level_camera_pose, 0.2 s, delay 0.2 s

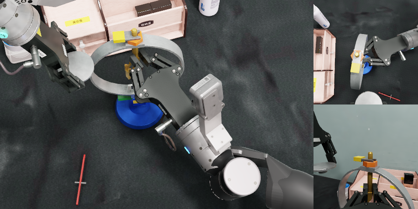R -32 666 424, -61 -20 77, 79 0 62, 10. L -128 624 379, 31 94 13, 27 5 -96, 55. Camera 860, 0 89 45, 100 0 0
R492667356439480577579500562010 L468656345531594513527505404055

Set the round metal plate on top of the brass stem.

R492667356439480577579500562000 L483641352530594516537504407015
